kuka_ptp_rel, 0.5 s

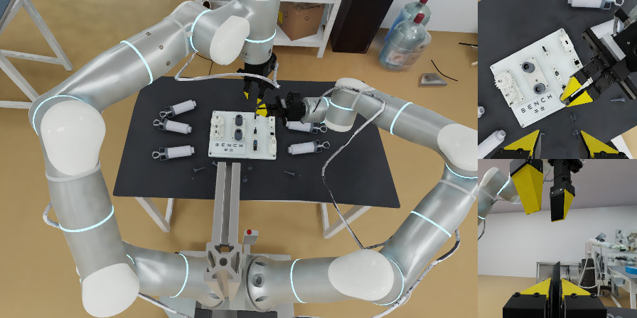R joints -6 -43 16 90 49 25 -115, 567 -53 246, -18 97 15, 98 18 0, 6. L joints -41 -51 13 68 27 1 -9, 549 -26 333, 0 1 -100, -49 -87 -1, 34. Camera -95 20 1034, 49 0 -87, 4 -100 3

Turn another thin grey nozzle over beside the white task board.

R: PTP_REL {A1 -0.12, A2 -0.06, A3 0.08, A4 -0.10, A5 -0.11, A6 -0.08, A7 0.08}
R: GRIP(0.0)
L: PTP_REL {A1 -0.02, A2 -0.05, A3 0.02, A4 0.00, A5 -0.03, A6 0.02, A7 -0.04}
L: GRIP(34.5)
